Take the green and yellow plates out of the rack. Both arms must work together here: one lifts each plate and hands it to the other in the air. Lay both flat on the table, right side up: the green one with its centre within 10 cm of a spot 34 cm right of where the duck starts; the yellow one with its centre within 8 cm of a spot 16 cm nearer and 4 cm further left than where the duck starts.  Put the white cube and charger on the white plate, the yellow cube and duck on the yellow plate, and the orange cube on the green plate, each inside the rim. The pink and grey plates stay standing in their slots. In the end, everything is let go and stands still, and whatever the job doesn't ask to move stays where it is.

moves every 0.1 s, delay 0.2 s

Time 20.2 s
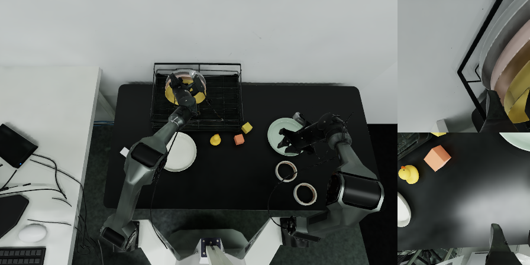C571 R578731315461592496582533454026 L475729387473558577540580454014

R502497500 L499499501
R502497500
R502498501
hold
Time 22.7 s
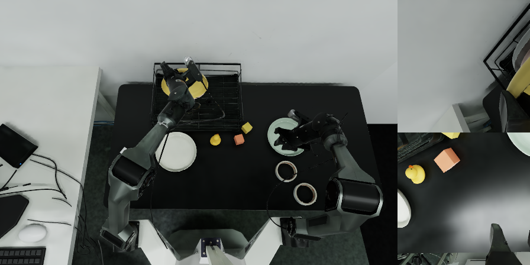C571 R571727318467594504589532467026 L475696373477564573552572454004

R441489519526479489500 L517536451477499484497
R441489519527479489500 L517544455476499484497
R443489519526479490505 L517547459477499483497
R444488519526479490505 L515547462477499483497
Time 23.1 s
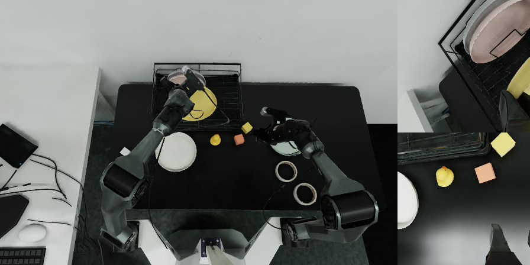C571 R551723324475594525597526500026 L480707358489583554567546442004

R452490517522482491500 L513541469481499485497
R459491517519485492500 L513534474484500487497
R472496513513490494500 L511525481489501491497
R481499509509494496500 L508519486493501494497
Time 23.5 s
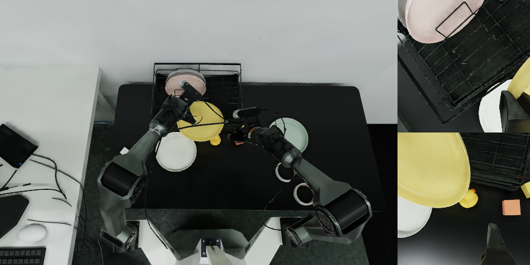C571 R534719329476587543595512527030 L483721347504594533576519437004

R490501506505497498500 L506511491496502497497
R496502504 L505505494
R498503503 L504503496
R499503502 L503502496
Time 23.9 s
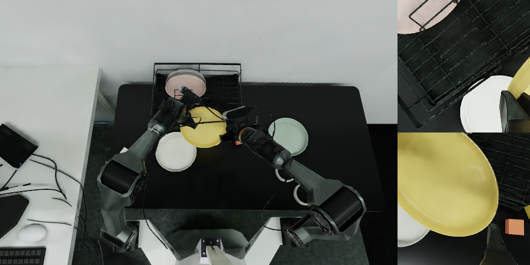C571 R529718331476584549594507533030 L485725344508596527577511438004

R499504502 L503502496
R499504501 L503502496
R499503501 L503501496
L502501497
L502500498
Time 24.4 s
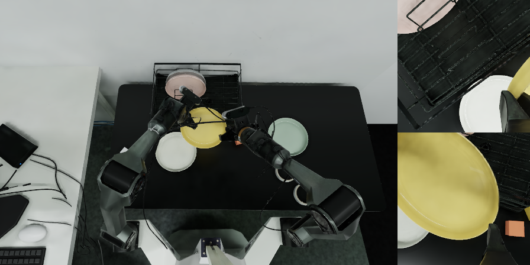C571 R529719331476584549594507533030 L485726344509596527577511437004

hold
hold
hold
hold
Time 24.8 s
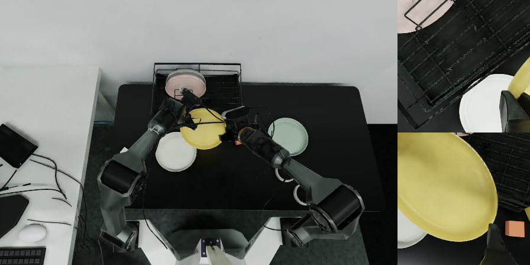C571 R529719331476584549594507534030 L485726344509596526576511436004

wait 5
R497506503499499499500
R495512507498498497500
R494516509498498496500
R494516509498498497500
R495514507498498497500
R496511506
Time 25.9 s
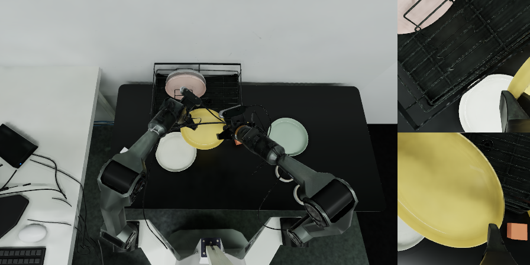C571 R527724334478586547594505534030 L485726344509596526576511436004

R497508506
R498507505
R499507505
R499506505
